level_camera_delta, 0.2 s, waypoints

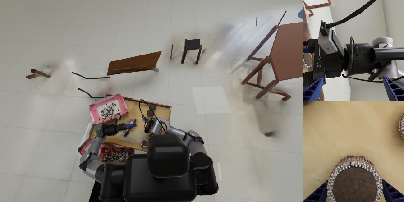R -15 1211 345, -27 93 26, 71 1 70, 73. L -124 1036 311, 97 -7 25, -2 -98 -20, 87. Camera 1240, 1 89 45, 100 -1 0

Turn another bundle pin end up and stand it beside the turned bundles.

R508473493500498500503 L500500500501500500501
